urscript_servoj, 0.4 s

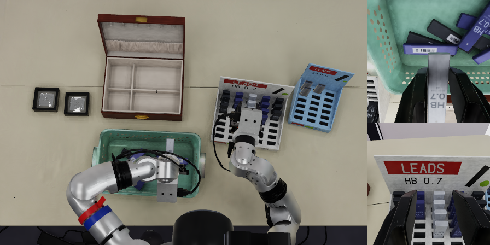R joints -46 -28 18 -18 70 48 -69, 393 -119 172, 94 -13 -32, -14 -99 1, 37. L joints -89 59 -80 -24 20 -16 -76, 255 79 94, 24 0 -97, 2 100 1, 19. Camera 1 35 1367, 28 1 -96, 3 -100 0
servoj([-0.8047, -0.4868, 0.3068, -0.3162, 1.2131, 0.8448, -1.2000]) # right
rq_move(136) # right
servoj([-1.5501, 1.0315, -1.4033, -0.4169, 0.3558, -0.2786, -1.3283]) # left
rq_move(194) # left

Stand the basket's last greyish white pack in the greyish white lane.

servoj([-1.2386, -0.4483, 0.1362, -0.0288, 1.6038, 1.0581, -1.3080]) # right
rq_move(134) # right
servoj([-1.7117, 0.7237, -1.4277, -0.2365, 0.8100, -0.0183, -1.3960]) # left
rq_move(233) # left
